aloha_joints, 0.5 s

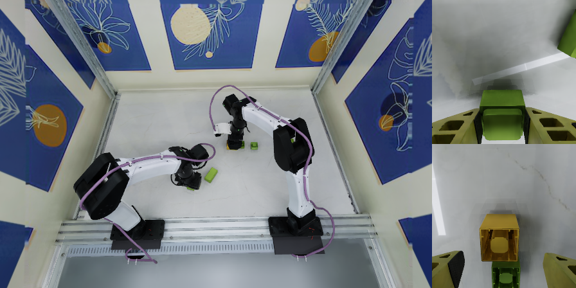R joints 29 123 100 -61 -7 -60, 373 -80 56, 2 15 -99, 100 -3 1, 63. L joints -47 93 52 -47 2 -31, 174 106 26, -1 -4 -100, -29 -96 4, 31. Camera -113 -5 851, 51 0 -86, -2 -100 -1
[-0.828, 1.625, 0.903, -0.822, 0.038, -0.534, 0.33, 0.506, 2.153, 1.738, -1.067, -0.124, -1.041, 0.68]

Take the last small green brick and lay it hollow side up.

[-0.595, 1.460, 0.902, -0.798, 0.431, -0.396, 0.22, 0.369, 1.913, 1.469, -0.839, -0.571, -1.133, 0.69]
